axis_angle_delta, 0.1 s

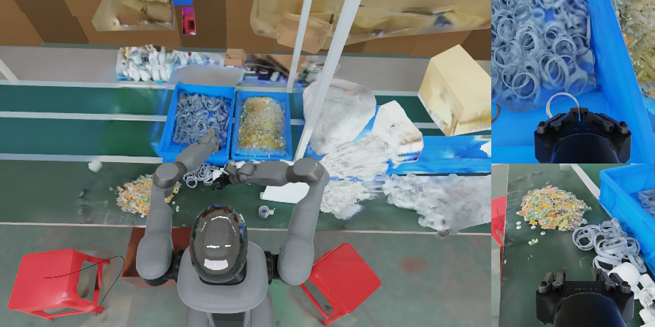R 512 110 111, 17 66 -73, 95 -30 -6, 44. L 792 111 63, 52 -4 -86, -8 -100 0, 4. Camera -185 -48 1427, 54 -2 -84, 1 -100 2

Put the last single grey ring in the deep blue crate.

right position: -1.8 2.8 -0.9; rotation: 0.27 -0.13 0.96 5.1; gripper: 4.6
left position: 0.9 0.3 -2.5; rotation: 0.61 -0.05 0.79 0.6; gripper: 0.0
